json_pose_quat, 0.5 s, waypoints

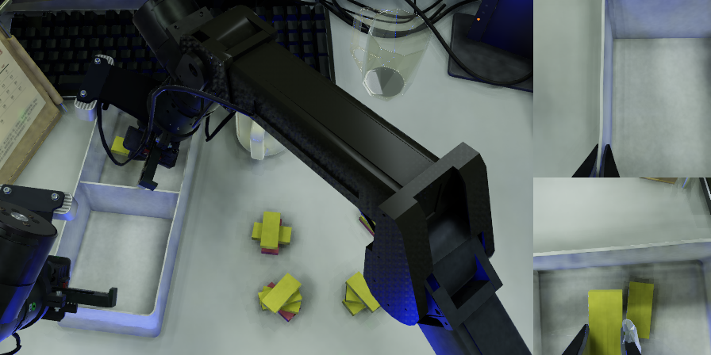R 425 115 55, 8 51 -86, 98 -19 -2, 19. L 260 189 60, 56 -8 -83, -14 -99 0, 2. Camera -5 -5 711, 51 -4 -86, -1 -100 4
{"right": {"position": [0.425, 0.115, 0.055], "rotation": [0.177, -0.744, -0.612, -0.200], "gripper": 0.019}, "left": {"position": [0.260, 0.189, 0.060], "rotation": [0.021, 0.953, -0.065, 0.294], "gripper": 0.002}}

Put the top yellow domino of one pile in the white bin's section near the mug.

{"right": {"position": [0.428, 0.122, 0.045], "rotation": [0.182, -0.742, -0.609, -0.212], "gripper": 0.007}, "left": {"rotation": [0.021, 0.953, -0.066, 0.294], "gripper": 0.000}}
